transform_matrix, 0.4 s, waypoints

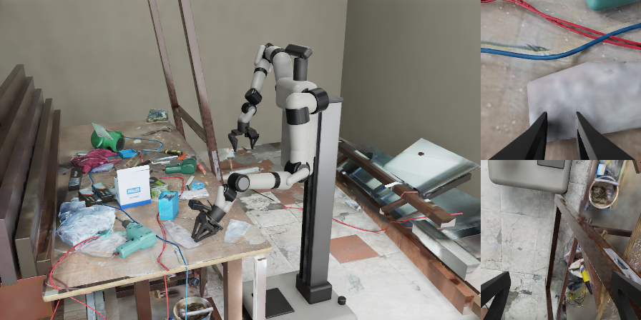R 157 -215 135, -1 0 -100, 99 12 -1, 89. L 547 326 19, 72 7 -69, 10 -100 0, 25. Camera 897 1687 820, -33 -88 -34, -93 36 0
right matrix: -0.123 0.992 -0.007 0.157 0.992 0.123 -0.003 -0.215 -0.002 -0.008 -1.000 0.135; gripper: 0.089
left matrix: 0.689 0.100 0.718 0.547 0.068 -0.995 0.072 0.326 0.721 -0.001 -0.693 0.019; gripper: 0.025

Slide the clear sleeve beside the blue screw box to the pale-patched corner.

right matrix: -0.123 0.992 -0.006 0.157 0.992 0.123 -0.003 -0.215 -0.002 -0.006 -1.000 0.135
left matrix: 0.702 0.091 0.706 0.534 0.056 -0.996 0.073 0.336 0.710 -0.012 -0.704 0.011
